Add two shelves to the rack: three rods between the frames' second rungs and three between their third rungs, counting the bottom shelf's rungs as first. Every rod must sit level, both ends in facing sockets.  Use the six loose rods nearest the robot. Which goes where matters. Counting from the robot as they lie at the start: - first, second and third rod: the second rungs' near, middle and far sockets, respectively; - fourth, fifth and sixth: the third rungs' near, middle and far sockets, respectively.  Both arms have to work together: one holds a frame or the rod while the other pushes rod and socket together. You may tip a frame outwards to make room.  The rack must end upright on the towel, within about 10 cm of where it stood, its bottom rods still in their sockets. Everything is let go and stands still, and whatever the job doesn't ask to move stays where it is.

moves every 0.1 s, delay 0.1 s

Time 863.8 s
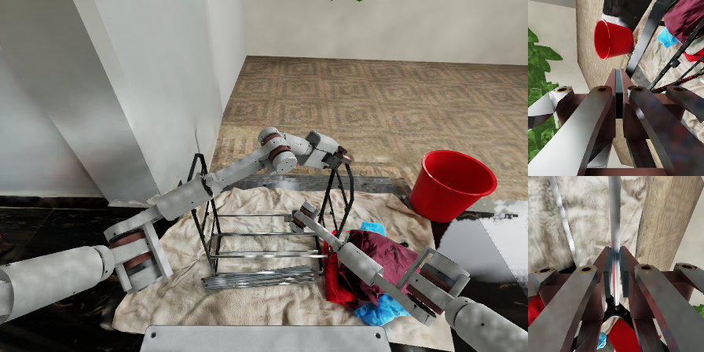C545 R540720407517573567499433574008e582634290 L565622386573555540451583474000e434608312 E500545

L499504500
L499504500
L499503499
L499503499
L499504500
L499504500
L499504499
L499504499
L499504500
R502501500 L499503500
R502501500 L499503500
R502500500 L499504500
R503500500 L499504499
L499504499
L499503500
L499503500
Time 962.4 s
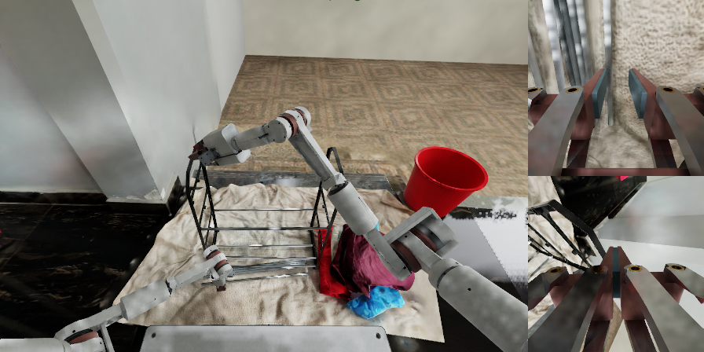C545 R444618386430557543451418529000e562621312 L453759355499599511511511401026e401649282 E500545

L498500502
L498499502
L498500502
hold
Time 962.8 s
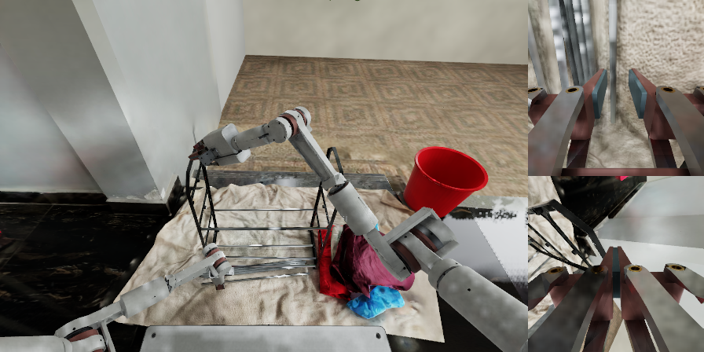C545 R444618386430557543451418529000e562621312 L452759356498599511512511401026e401649283 E500545

hold
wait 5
L500501501
L500503501
L500504502
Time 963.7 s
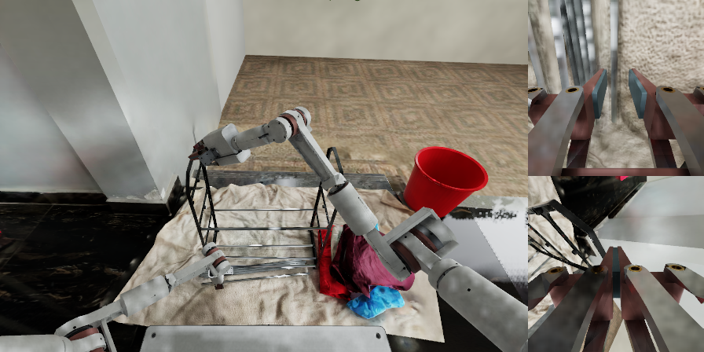C545 R444618386430557543451418529000e562621312 L451759356498599510512510401026e401648283 E500545

L500504502
L500503502500501500500
L500503502
L500503502
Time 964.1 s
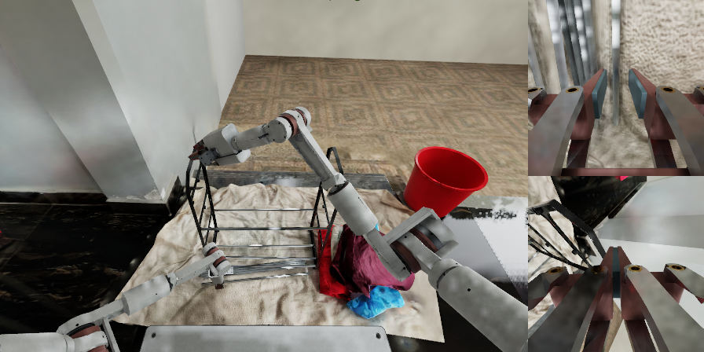C545 R444618386430557543451418529000e562621312 L451761357498599510511510401026e402648284 E500545

L500503502
L500504501
L501504501
L501502500
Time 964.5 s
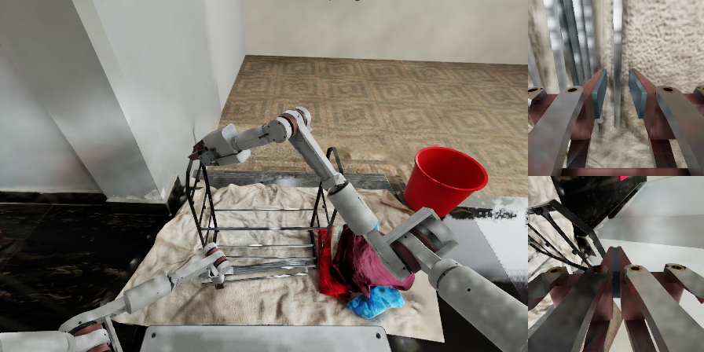C545 R444618386430557543451418529000e562621312 L451762357498599510511510401026e403648285 E500545

L500502500501501500475
L500504501501501500475
L500504500500500500486
L500502500499500500493
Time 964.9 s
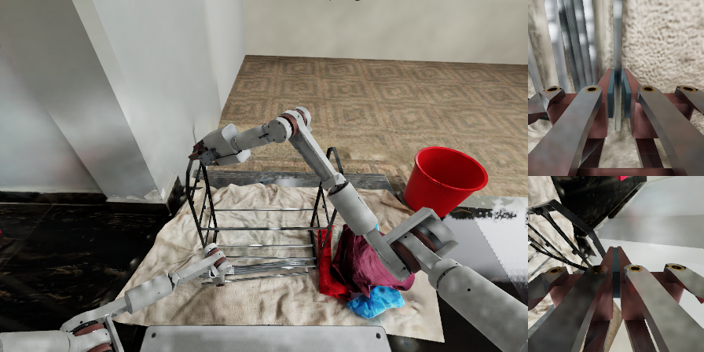C545 R444618386430557543451418529000e562621312 L451763358499599511510511401008e404648285 E500545

L500501500500500500493
L500500500500500500493
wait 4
L500494498500501500493
L500488496500503500493
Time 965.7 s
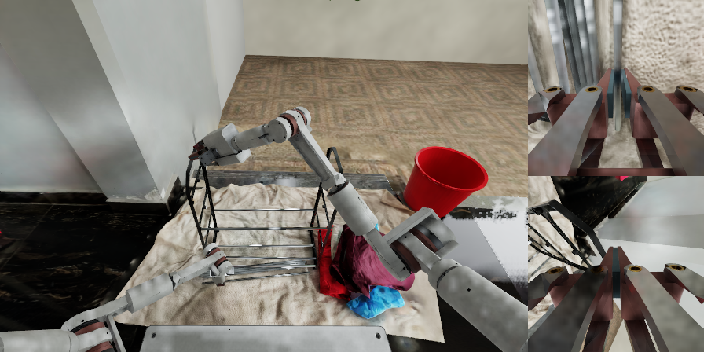C545 R444618386430557543451418529000e562621312 L451762358498599511510511401008e403648285 E500545

L500488496500503500493
L500489496
L500487496500501500493
L500487496
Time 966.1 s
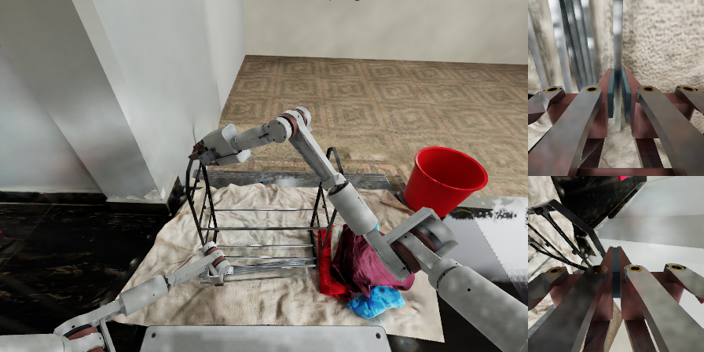C545 R444618386430557543451418529000e562621312 L451757356498599510507511401008e400649283 E500545

L500487496500502500493
L500489496
L500494499
hold
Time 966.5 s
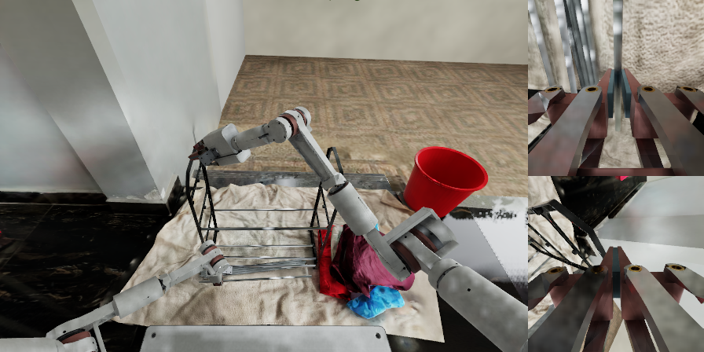C545 R444618386430557543451418529000e562621312 L451753355499599510506510401008e397649282 E500545

hold
hold
L501506500
L500512500
L499515499
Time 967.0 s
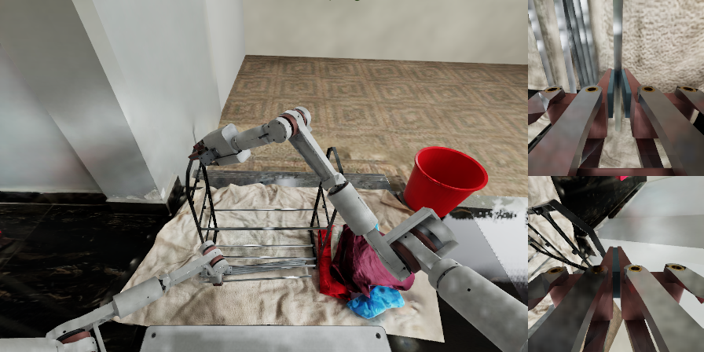C545 R444618386430557543451418529000e562621312 L451755354499599510506510401008e398649282 E500545

L500514499
L500512500
L500512500
L500509500
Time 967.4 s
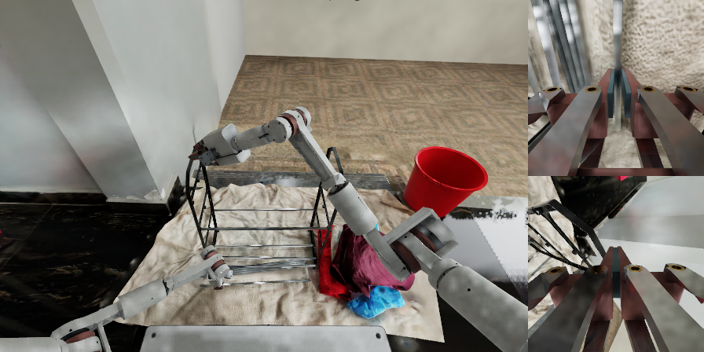C545 R444618386430557543451418529000e562621312 L451761354499599510506510401008e400649282 E500545

L500507500
L500504501501500500515
L500503500500500500515
L500501500500500500513
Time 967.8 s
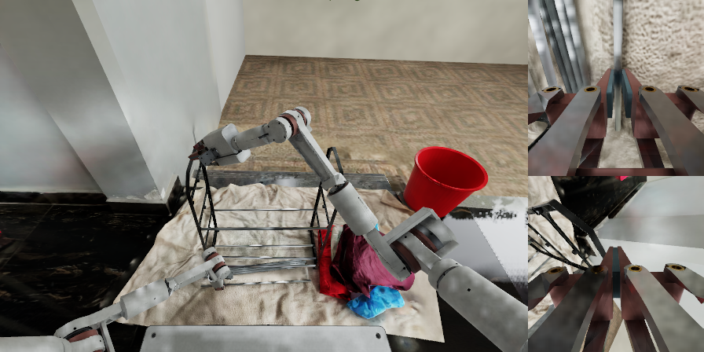C545 R444618386430557543451418529000e562621312 L451763354499599511505511401019e401649283 E500545

hold
L500494499
L500488497
L500490499
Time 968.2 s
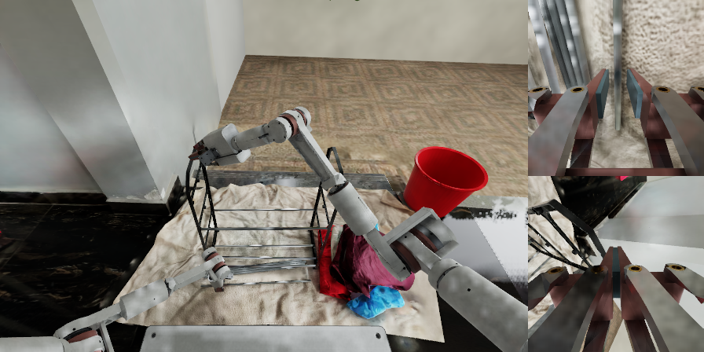C545 R444618386430557543451418529000e562621312 L451761354499599511505511401021e400649282 E500545

L500491499
L500488498
L500486498
L500486498
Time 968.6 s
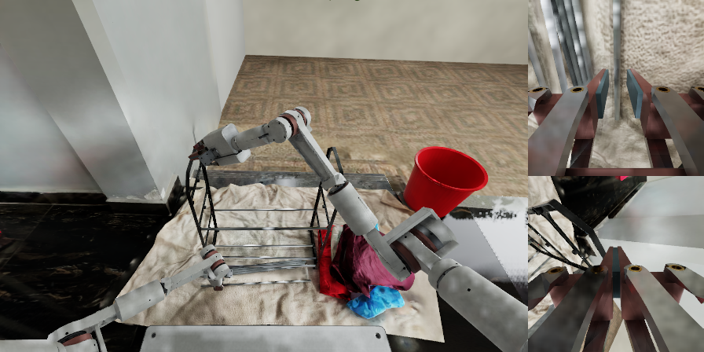C545 R444618386430557543451418529000e562621312 L451756354499599511505511401021e398650281 E500545

L500490499
L500497500
hold
hold
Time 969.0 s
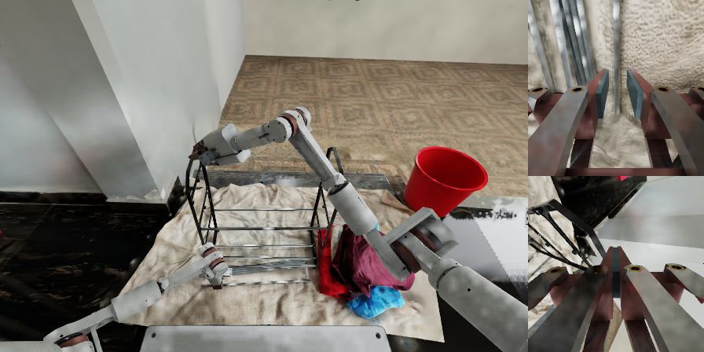C545 R444618386430557543451418529000e561621312 L451753353499599511505511401021e397650280 E500545

hold
R497504502
R494508504
R493509504
R494509504
R495508504
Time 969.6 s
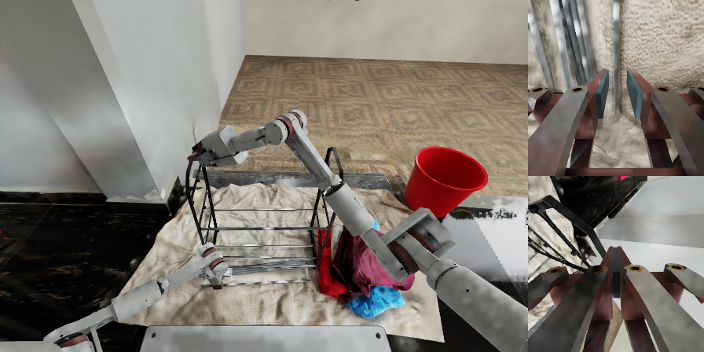C545 R441621388430557543451418529000e560621311 L451753353499599511505511401021e397650280 E500545

R496507503
R496506502
R497506502
R498506501
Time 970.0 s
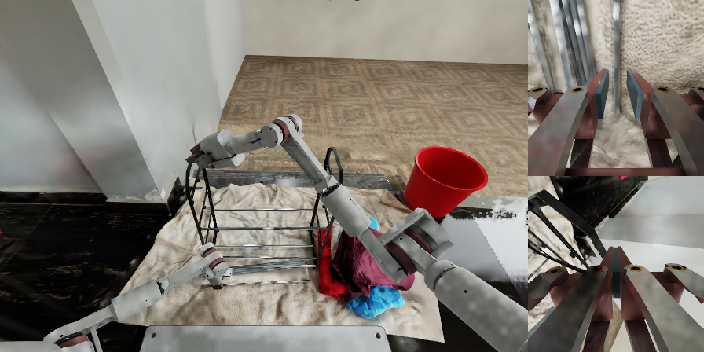C545 R440624389430557543451418529000e559621311 L451753353499599511505511401021e397650280 E500545

R498506501
R498505501
R498505501
R499503501
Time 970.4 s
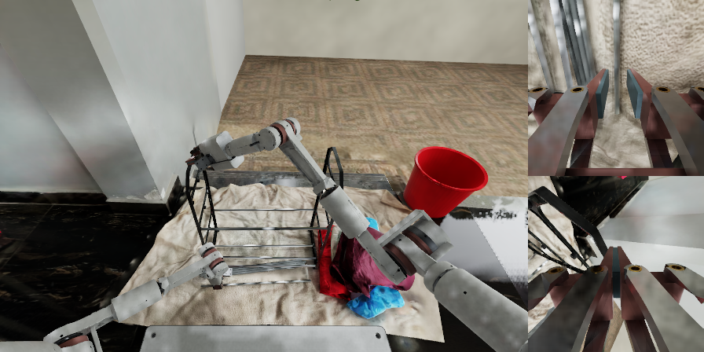C545 R439626390430557543451418529000e559621310 L451753353499599511505511401021e397650280 E500545

R500503500
R501503499
R501504499
R501504500
